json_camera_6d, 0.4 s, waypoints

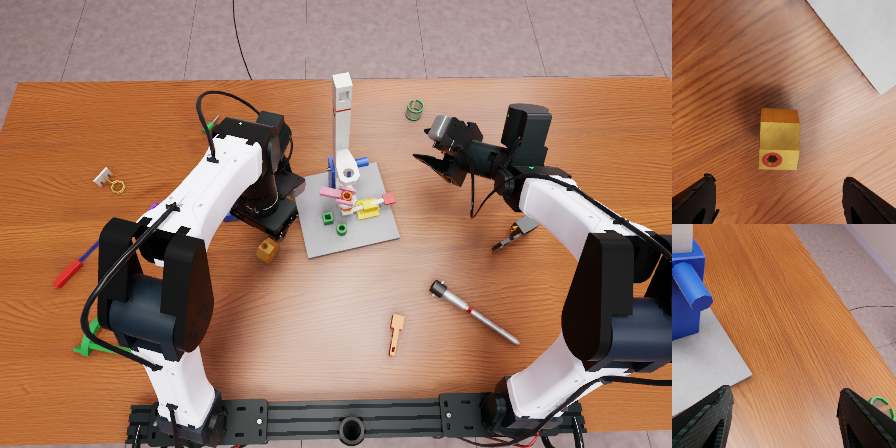R 169 -151 747, -74 -34 58, 41 -91 -1, 50. L -130 10 752, -3 51 86, 86 45 -24, 60. Camera 795, 1 -37 -93
{"right": {"position": [0.169, -0.151, 0.747], "rotation": [-0.537, -0.230, -0.812, 0.411, -0.911, -0.014], "gripper": 0.050}, "left": {"position": [-0.130, 0.010, 0.752], "rotation": [0.513, -0.733, 0.447, 0.858, 0.455, -0.239], "gripper": 0.060}}

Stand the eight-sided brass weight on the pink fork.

{"right": {"position": [0.223, -0.090, 0.704], "rotation": [-0.174, -0.402, -0.899, 0.682, -0.708, 0.184], "gripper": 0.049}, "left": {"position": [-0.137, 0.027, 0.764], "rotation": [0.557, -0.635, 0.536, 0.817, 0.536, -0.213], "gripper": 0.061}}
